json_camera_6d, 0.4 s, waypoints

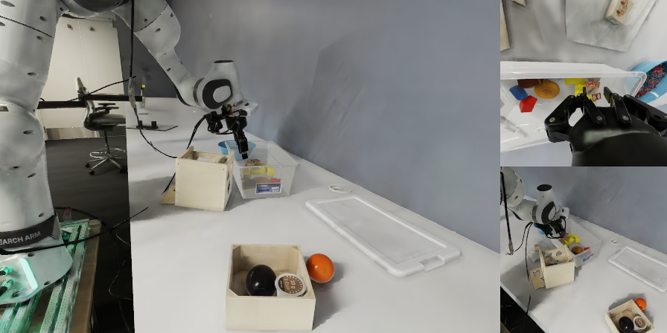R -26 -51 1037, 18 83 54, -27 -48 83, 45. Camera 366, 3 -95 -32
{"arm": {"position": [-0.026, -0.051, 1.037], "rotation": [-0.946, 0.293, -0.140, -0.273, -0.482, 0.833], "gripper": 0.045}}

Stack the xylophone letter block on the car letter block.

{"arm": {"position": [-0.009, -0.040, 1.044], "rotation": [-0.952, 0.266, -0.154, -0.257, -0.418, 0.871], "gripper": 0.045}}
